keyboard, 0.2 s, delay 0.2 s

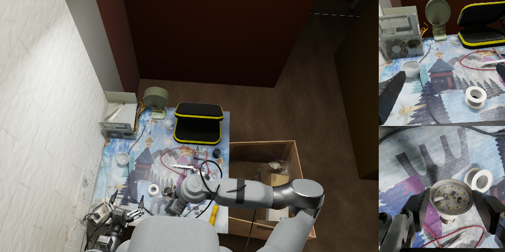R -60 1222 307, -34 92 18, -82 -38 43, 55. L -206 1143 307, 20 26 95, 98 -3 -20, 100. Camera 1295, 2 88 47, 100 -2 0

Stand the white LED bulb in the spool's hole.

R> a15 r14 w8 k12 e7 j9 x18
